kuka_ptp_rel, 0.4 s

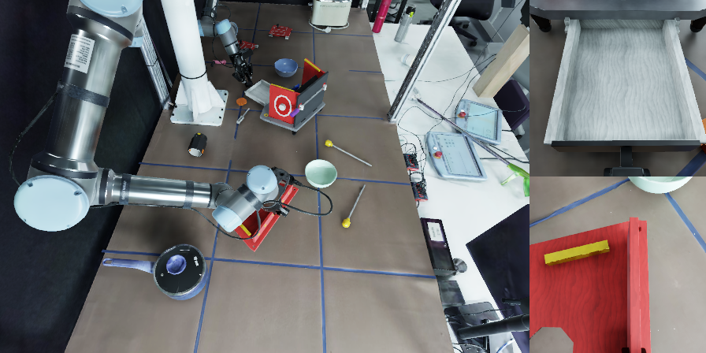R joints 66 -105 97 -40 134 -15, 411 -643 116, 13 22 -97, 87 -49 0, 9. L joints 1 -96 -111 -130 -63 -49, 232 169 37, 42 -32 -85, -60 -80 0, 27. Camera 404 -1125 1024, -3 57 -82, 100 7 1

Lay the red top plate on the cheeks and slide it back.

R: GRIP(0.0)
L: PTP_REL {A1 -0.79, A2 -0.89, A3 0.43, A4 0.31, A5 -0.72, A6 0.35}
L: GRIP(0.0)
